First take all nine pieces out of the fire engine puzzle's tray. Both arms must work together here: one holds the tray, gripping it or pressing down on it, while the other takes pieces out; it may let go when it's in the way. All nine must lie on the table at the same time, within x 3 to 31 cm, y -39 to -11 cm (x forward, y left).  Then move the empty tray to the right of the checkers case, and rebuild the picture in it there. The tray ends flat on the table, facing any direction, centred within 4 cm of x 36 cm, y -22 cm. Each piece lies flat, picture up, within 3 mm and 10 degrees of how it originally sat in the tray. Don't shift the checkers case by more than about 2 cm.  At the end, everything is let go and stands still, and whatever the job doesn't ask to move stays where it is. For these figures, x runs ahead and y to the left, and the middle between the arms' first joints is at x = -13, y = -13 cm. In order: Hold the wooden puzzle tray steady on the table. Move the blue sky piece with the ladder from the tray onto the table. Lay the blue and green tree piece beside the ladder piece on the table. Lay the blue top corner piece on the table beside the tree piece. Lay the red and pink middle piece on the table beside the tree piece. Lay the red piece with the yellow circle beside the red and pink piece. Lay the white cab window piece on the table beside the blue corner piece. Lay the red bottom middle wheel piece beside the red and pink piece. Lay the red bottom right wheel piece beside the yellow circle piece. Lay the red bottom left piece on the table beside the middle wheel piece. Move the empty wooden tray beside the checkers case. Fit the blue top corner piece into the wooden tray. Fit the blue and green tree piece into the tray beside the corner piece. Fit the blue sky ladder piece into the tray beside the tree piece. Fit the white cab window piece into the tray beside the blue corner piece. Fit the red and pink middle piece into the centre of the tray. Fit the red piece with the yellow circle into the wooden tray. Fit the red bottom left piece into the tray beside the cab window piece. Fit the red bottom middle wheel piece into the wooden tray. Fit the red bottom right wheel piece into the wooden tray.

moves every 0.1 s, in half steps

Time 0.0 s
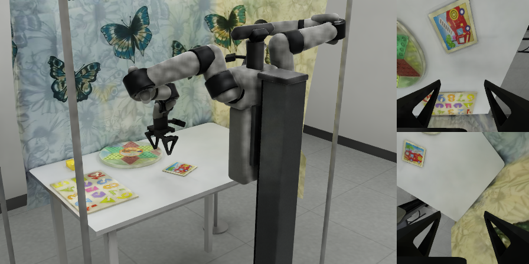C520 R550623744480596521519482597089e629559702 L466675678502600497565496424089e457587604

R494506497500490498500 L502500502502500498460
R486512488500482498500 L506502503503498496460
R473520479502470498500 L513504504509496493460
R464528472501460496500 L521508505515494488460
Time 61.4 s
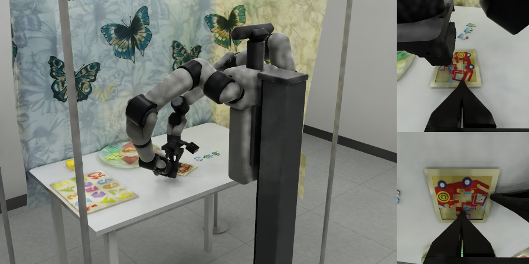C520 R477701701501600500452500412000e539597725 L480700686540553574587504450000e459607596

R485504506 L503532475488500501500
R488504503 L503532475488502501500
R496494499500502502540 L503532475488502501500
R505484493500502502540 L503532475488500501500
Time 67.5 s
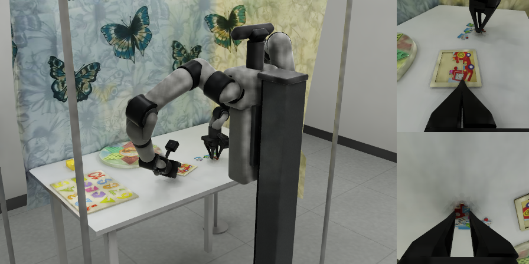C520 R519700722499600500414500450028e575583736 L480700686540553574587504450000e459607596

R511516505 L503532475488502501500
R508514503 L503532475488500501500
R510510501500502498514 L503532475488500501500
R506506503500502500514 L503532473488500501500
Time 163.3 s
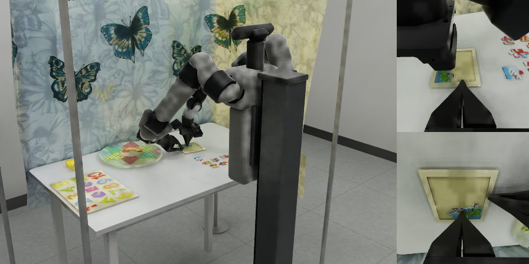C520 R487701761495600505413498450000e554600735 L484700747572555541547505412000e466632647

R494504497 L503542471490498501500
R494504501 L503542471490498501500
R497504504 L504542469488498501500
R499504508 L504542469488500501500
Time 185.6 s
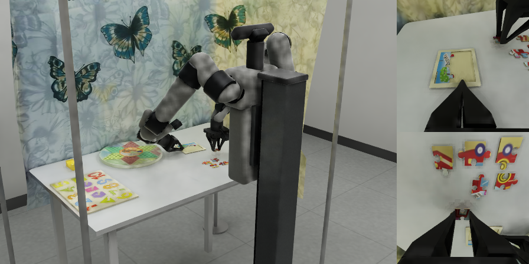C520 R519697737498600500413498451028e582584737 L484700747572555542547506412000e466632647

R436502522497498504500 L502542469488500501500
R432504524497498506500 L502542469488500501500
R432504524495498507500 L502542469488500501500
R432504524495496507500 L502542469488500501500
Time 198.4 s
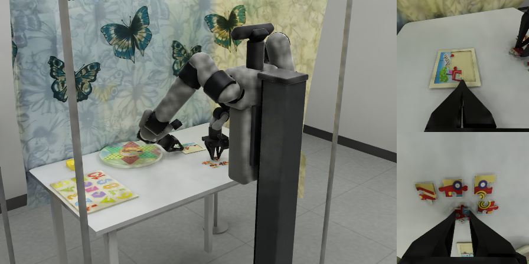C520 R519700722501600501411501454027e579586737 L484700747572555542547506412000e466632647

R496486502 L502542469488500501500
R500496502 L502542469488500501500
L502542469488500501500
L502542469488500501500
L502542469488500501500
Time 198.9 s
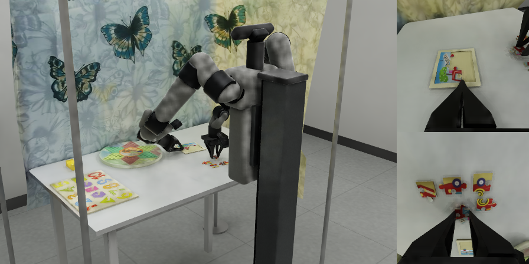C520 R519700722501600501411501455027e579585737 L484700747572555542547506412000e466632647

L500542470488498501500
L502542469488500501500
L502542469488500501500
L502542469488500501500
L502542469488500499500
R490496513 L502542469488500501500
R479492527 L502542469488500501500
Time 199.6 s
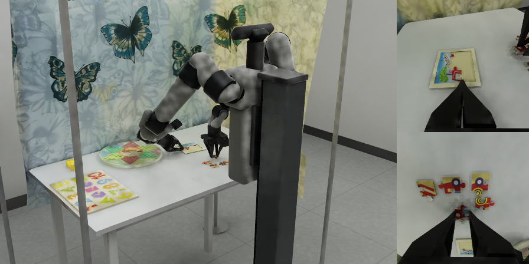C520 R519699722501600500411501454027e579585737 L484700747572555542547506412000e466632647

R464496549500498502500 L502542469488498501500
R458500552 L502542469488498501500
R459502541 L500542470488500501500
R462506533498496500500 L502542469488500499500
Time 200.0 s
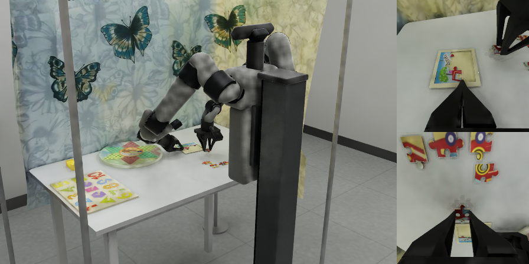C520 R510697735500600502411501454027e575586737 L484700747572555542547506412000e466632647

R458508539496494500500 L502542469488500499500
R457506544 L502542469488500499500
R459508541500496500500 L500542470488500501500
R460510533 L502542469488500501500
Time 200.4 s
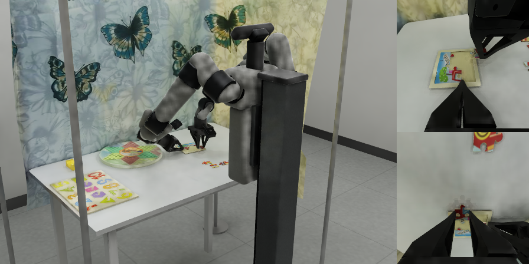C520 R502697745500600500412500453027e569590738 L484700747572555542547506412000e466632647

R460508531 L502542469488500501500
R472508520500496502500 L502542469488498501500
R481510512 L502542469488498501500
R484510514 L500542470488500501500
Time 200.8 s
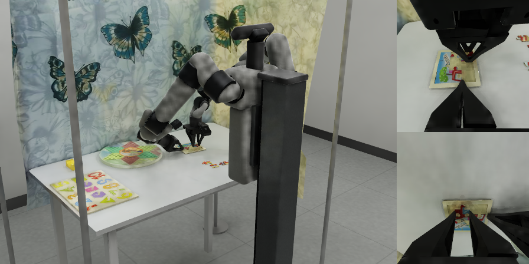C520 R498697751500600500412500452027e564593737 L484700747572555542547506412000e466632647

R480508515498496500500 L502542469488500499500
R481508508 L502542469488500499500
R484510504 L500542470488500501500
R486508502 L502542469488500501500
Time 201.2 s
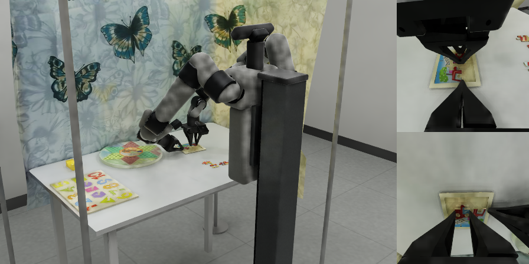C520 R495698754501600500413500451027e561595737 L484700747572555542547506412000e466632647

R488506501 L502542469488500501500
R488510501 L500542470488500501500
R490514501 L501542472488500501500
R492514499 L502542469488500501500
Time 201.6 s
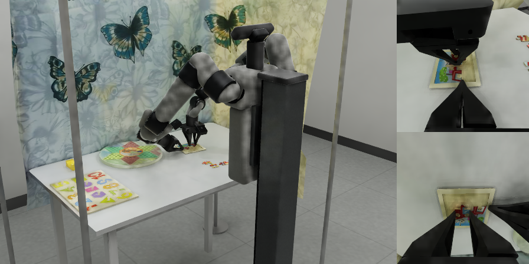C520 R494699755500600500413500451027e559597736 L484700747572555542547506412000e466632647

R493510495 L502542469488500501500
R493506495 L502542469488498501500
R493506495 L502542469488498501500
R495506495 L500542470488500499500
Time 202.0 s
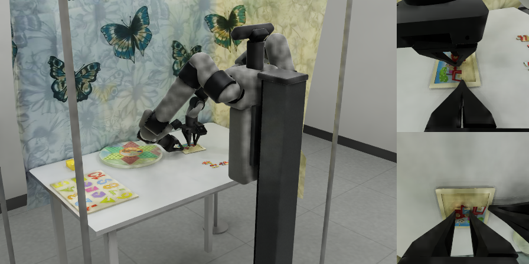C520 R493699755500600500413500451027e558597736 L484700747572555542547506412000e466632647

R497506494 L500542470488500499500
R497504494 L502542469488500499500
R498504496 L502542469488498501500
R498504496 L502542469488498501500
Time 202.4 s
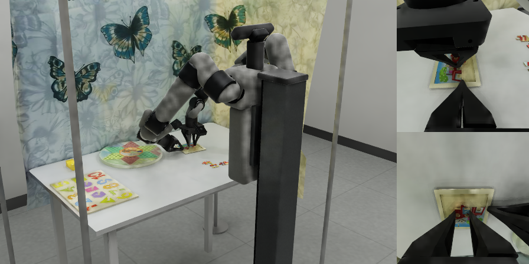C520 R493700755500600499413500450027e558597736 L484700747572555542547506412000e466632647

L500542470488498501500
L500542470488498499500
L500542470488498501500
L502542469488500501500
R502502504502498502500 L502542469488500499500
R502504504 L500542470488498499500
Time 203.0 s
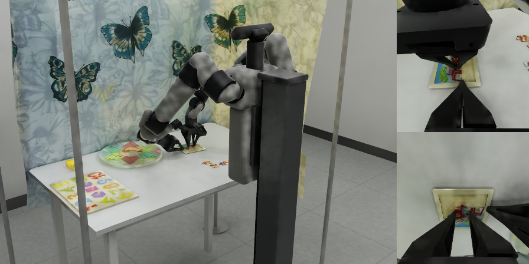C520 R493700755499600500414499450027e558598736 L484700747572555542547506412000e466632647

R504506501 L502542469488498501500
R504506501 L502542469488500501500
R502506498500500498514 L500542470488500499500
R502504500500500500508 L502542469488500499500
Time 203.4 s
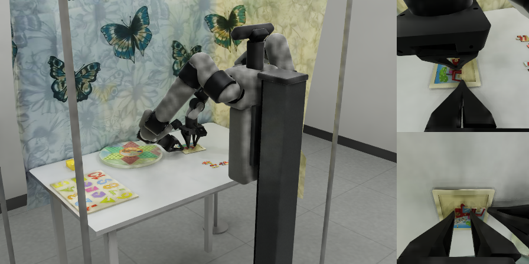C520 R493700755499600500414499450034e558598736 L484700747572555542547506412000e466632647

L502542469488498501500
L502542469488498501500
L500542470488498501500
L501542472488500499500
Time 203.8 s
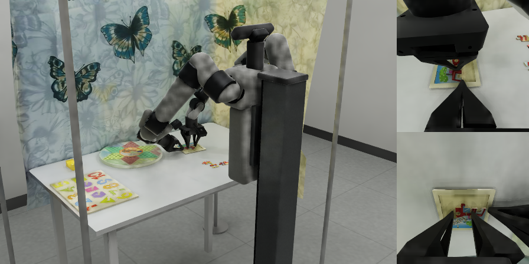C520 R493701755499600500414499450036e558598736 L484700747572555542547506412000e466632647

R502496498 L500542470488500499500
R502490500 L502542469488498501500
R502490500497500504465 L500542470488498501500
R502494504493500511465 L500542470488498501500
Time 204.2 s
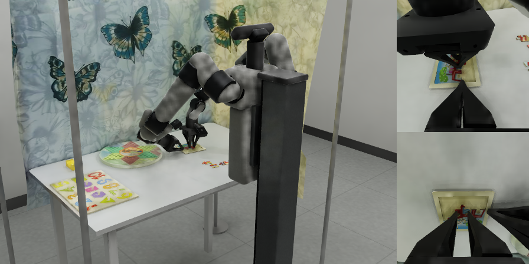C520 R493700754497600498414496449010e559598736 L484700747572555542547506412000e466632647

R501498508492502515480 L502542469488500501500
R501504508492500515500 L500542470488498499500
R498508502493500509500 L500542470488498499500
R502512500 L500542470488500501500
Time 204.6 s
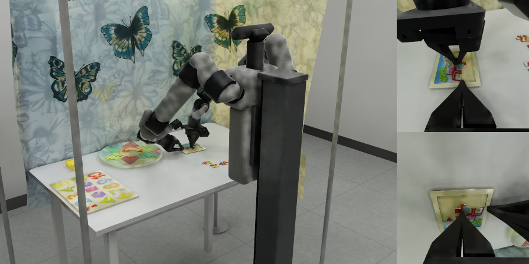C520 R493701755489599493415487450000e561599737 L484700747572555542547506412000e466632647

R496506500 L500542470488500501500
R492504497 L500542470488498499500
R489502493 L502542469488498499500
R486502488 L502542469488500499500
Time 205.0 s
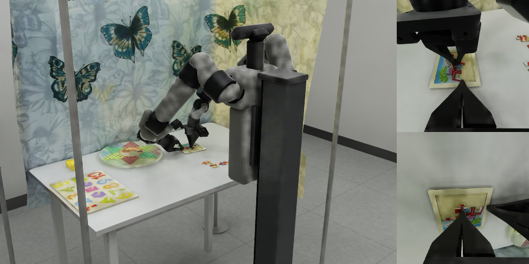C520 R492701755489599494415487450000e560599737 L484700747572555542547506412000e466632647

R485502494 L500542470488498501500
R484502500 L500542470488498501500
R484500504 L501542472488498501500
R486500504 L503542471488500499500
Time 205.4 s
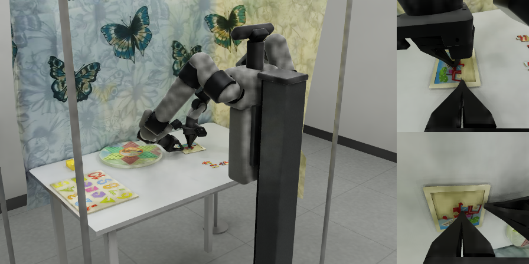C520 R490701756489599493414487450000e558600736 L484700747572555542547506412000e466632647

R486490502 L500542470488500499500
R486482502 L502542469488498501500
R496482500503500496540 L500542470488498501500
R504486501507500491540 L500542470488498501500
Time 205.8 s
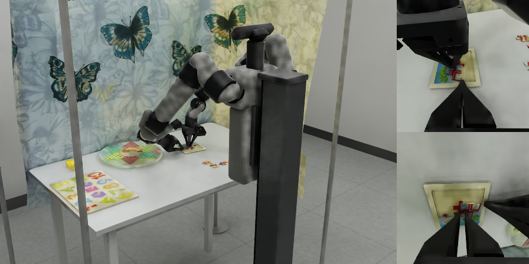C520 R490700756491599495414490450019e558600736 L484700747572555542547506412000e466632647

R506486499507500489532 L500542470488498499500
R508488499507500489511 L500542470488500499500
R508490501507500489500 L500542470488500499500
R502490498503500494500 L502542469488498501500
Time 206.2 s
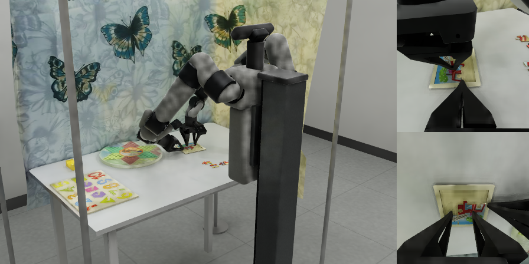C520 R492699757499600499414499449040e557598736 L484700747572555542547506412000e466633647

R498492498 L502542469488498501500
R496496497 L500542470488498501500
R496496497 L500542470488500499500
R496496497 L502542469488500499500
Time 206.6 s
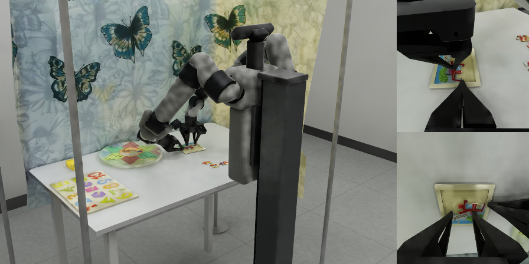C520 R492699757499600499414499450040e557598736 L484700747572555542547506412000e466633647

R498496496 L502542469488498501500
R496496499 L500542470488498501500
R498498498 L500542470488498501500
L503542471488500499500
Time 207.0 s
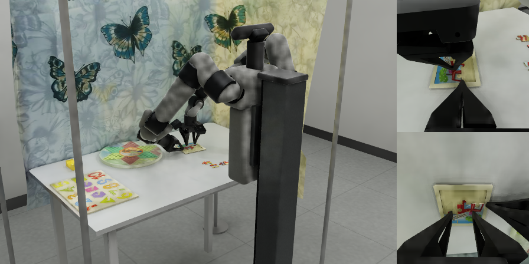C520 R492698756499600499414499449040e557597736 L484700747572555542547506412000e466633647

L500542470488500499500
L500542470488498501500
L500542470488498501500
L500542470488498501500
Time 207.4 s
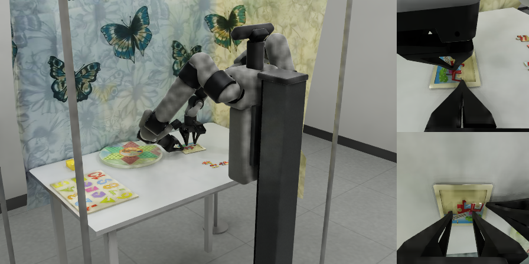C520 R492698756499600499414499449040e557597736 L484700747572555542547506412000e466633647

L502542469488500499500
R508498483 L503542471488500501500
R516494466 L500542470488498501500
R528496448 L500542470488498501500
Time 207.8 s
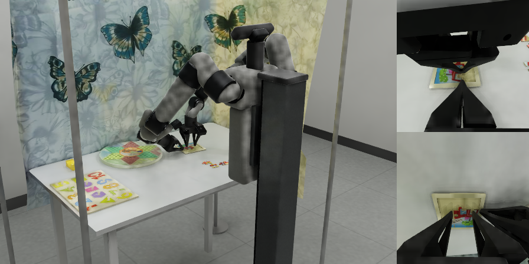C520 R493698750499600499414499449040e560595736 L484700747572555542547506412000e466633647

R536498449 L501542472488498501500
R536498451 L500542470488498499500
R532498450 L500542470488498501500
R532498448 L502542469488500501500
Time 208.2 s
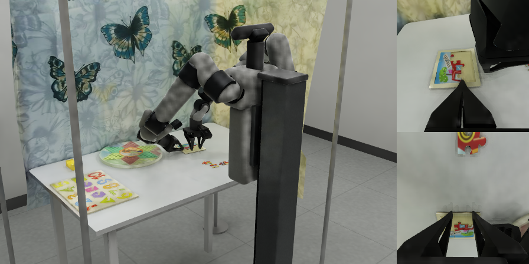C520 R499698738499600499414499449040e566591737 L484700747572555542547506412000e466633647

R532500448 L500542470488498499500
R532500448502502500500 L500542470488498499500
R532500446 L500542470488498501500
R529500444 L501542472488500501500
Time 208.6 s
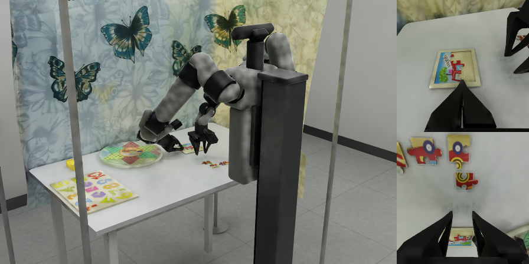C520 R504698727499600500414499449040e570588737 L484700747572555542547506412000e466633647

R525502457 L500542470488500499500
R520502469500504500500 L500542470488498499500
R519502473 L500542470488498501500
R515502478 L501542472488498501500
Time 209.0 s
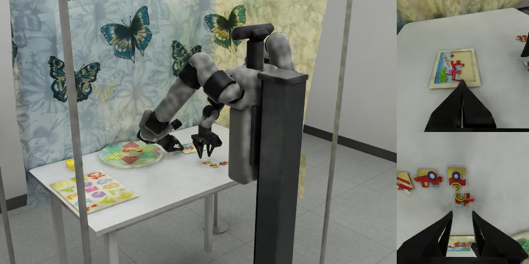C520 R508698718499600500413499450040e572588737 L484700747572555542547506412000e466633647

R512500482 L501542472488498501500
R510502487 L500542470488498501500
R507500495 L500542470488498501500
R508504497 L501542472488498501500
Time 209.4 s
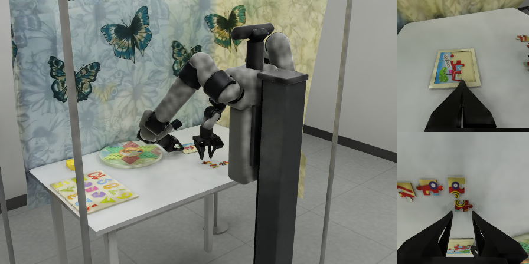C520 R510698715499600499413499451040e573588737 L484700747572555542547506412000e466633647

R505506495 L500542470488498501500
R507506491 L500542470488498501500
R507506489 L500542470488498501500
R509508489 L501542472488498499500
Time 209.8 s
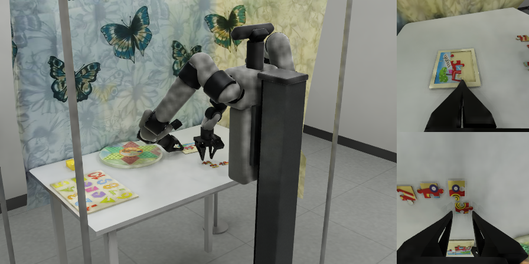C520 R510699714499600500413499451040e573588737 L484700747572555542547506412000e466633647

R505506493 L500542470488498499500
R501504496 L500542470488498501500
L500542470488498501500
L501542472488498501500
L500542470488498499500
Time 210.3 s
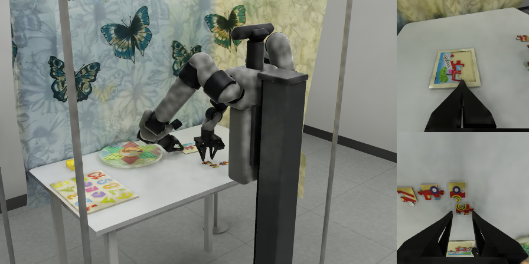C520 R511699714499600500413499452040e573588737 L484700747572555542547506412000e466633647

L500542470488498499500
L500542470488498499500
L500542470488498499500
L501542472488498501500
L500542470488498501500
R497500504502500498500 L500542470488498499500
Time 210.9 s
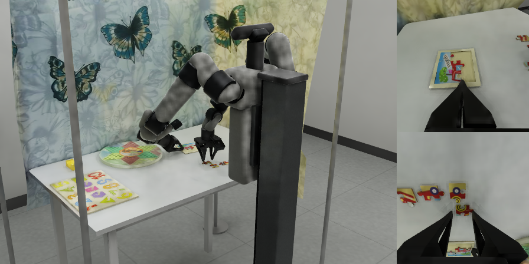C520 R511699714499600500413499451040e573588737 L484700747572555542547506412000e466633647

R495500509 L500542470488498499500
R493506507 L500542470488500499500
R495514507 L500542470488500499500
R496516502 L500542470488498501500
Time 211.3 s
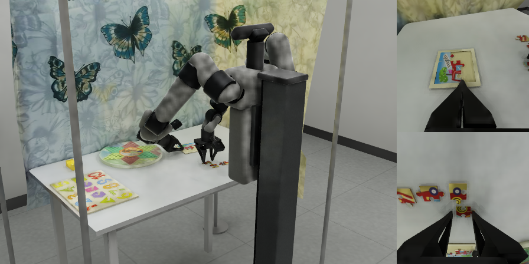C520 R511701714501600500413501451040e572589737 L484700747572555542547506412000e466633647

R494512503 L502542469488498501500
R495506505 L500542470488498501500
R495500505 L501542472486498502500
R495500505500500500482 L501542472486498502500
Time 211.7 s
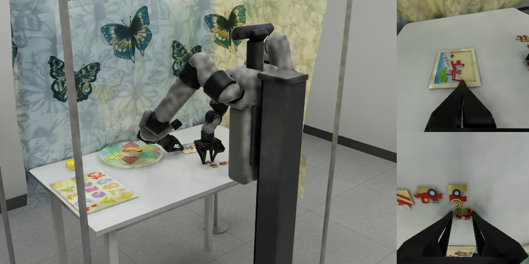C520 R511702714501600500413501451036e572590737 L484700747572555542547506412000e466633647

R493500505500500500482 L500542470488498501500
R495500505502502500491 L500542470488500501500
R497500504502502500495 L500542470488500501500
R499500504500500500495 L500542470488500501500
R497500504500500500495 L500542470488500501500
R497486504500502500505 L500542470488500501500
R499472506 L500542470488500501500
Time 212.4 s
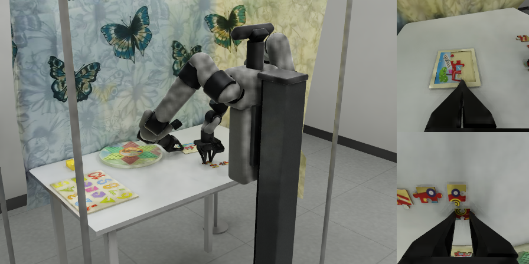C520 R511702714501600500413501451027e572590737 L484700747572555542547506412000e466633647

R497478504 L500542470488498501500
R497486504 L500542470488500501500
R498494502 L500542470488500501500
R500494502 L500542470488500501500
R500494502 L500542470488500501500
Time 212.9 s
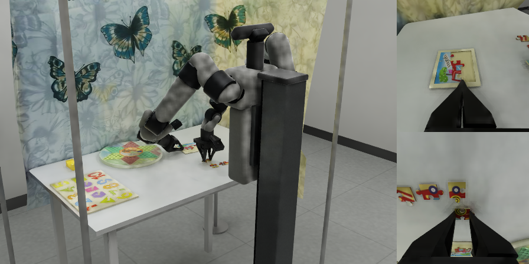C520 R511700714500600501413501451027e572589737 L484700747572555542547506412000e466633647

R500494502 L500542470488500501500
R498496502 L500542470488500501500
R498496500 L500542470488500501500
L500542470488500501500
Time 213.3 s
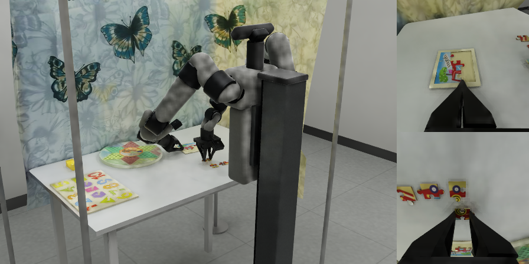C520 R511699714501600501413501451027e572588737 L484700747572555542547506412000e466633647

L500542470488500501500
L500542470488500501500
R494496519 L500542470488500501500
R491492537 L500542470488500501500
R484496564 L500542470488500501500
R483500579502500500500 L500542470488500501500
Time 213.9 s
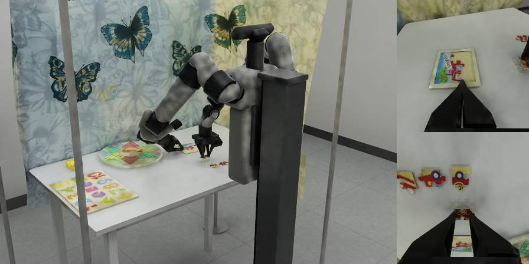C520 R509698722501600500413501450027e572588737 L484700747572555542547506412000e466633647

R485502572 L500542470488498501500
R482504567 L500542470488498501500
R480504565 L501542472488500501500
R478506563498498502500 L500542470488500499500
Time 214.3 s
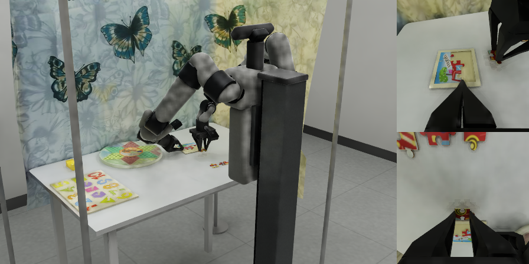C520 R506697736502600501413502451027e571588737 L484700747572555542547506412000e466633647

R477508561 L500542470488500499500
R479508561 L500542470488498501500
R482508553 L500542470488498501500
R486508534 L500542470488498501500
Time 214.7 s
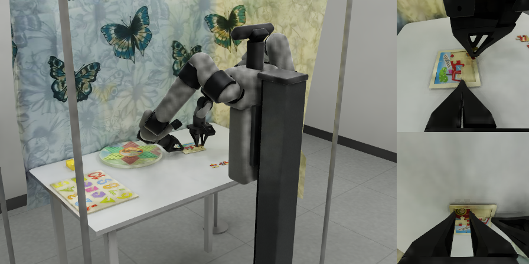C520 R502697750501600500413501451027e567591738 L484700747572555542547506412000e466633647

R487510526 L500542470488498501500
R487510524500496502500 L501542472488498501500
R489508526 L500542470488498501500
R492508517 L500542470488498501500
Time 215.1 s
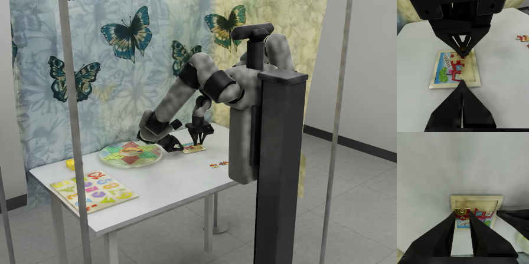C520 R501698755500600500413501450027e565593737 L484700747572555542547506412000e466633647

R492508513 L501542472488498501500
R491508509 L500542470486498502500
R493506509 L500542470486498502500
R495506505 L501542472488500501500
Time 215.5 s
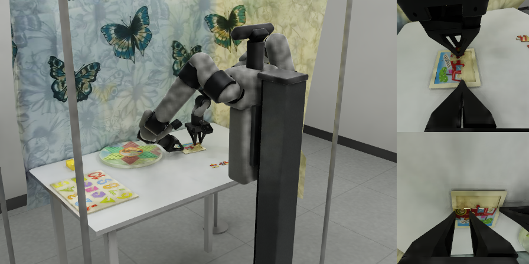C520 R500698758500600500414500450027e563594737 L484700747572555542547506412000e466633647

R495510505 L501542472488500501500
R495512505 L500542470488500501500
R495514505 L500542470488498501500
R496510502 L500542470488498501500
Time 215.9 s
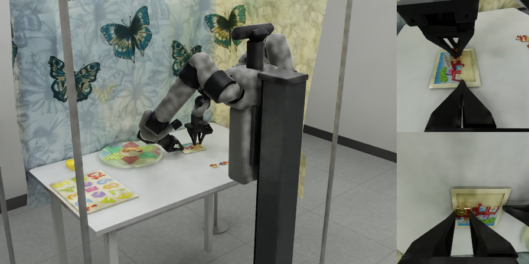C520 R500699759500600500414501450027e562596737 L484700747572555542547506412000e466633647

R496508499 L501542472488500501500
R496506499 L501542472488500501500
R496506499 L500542470488498501500
R498504498 L500542470488498501500
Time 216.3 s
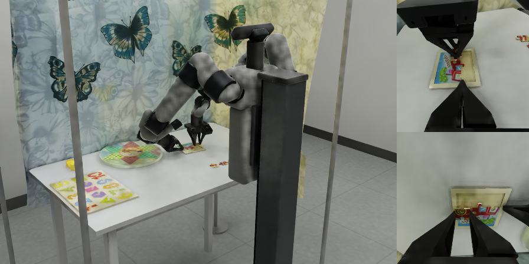C520 R499699759500600500414500450027e562596737 L484700747572555542547506412000e466633647

R498506498 L501542472488500501500
R498504498 L500542470488500501500
L500542470488498501500
L500542470488498501500
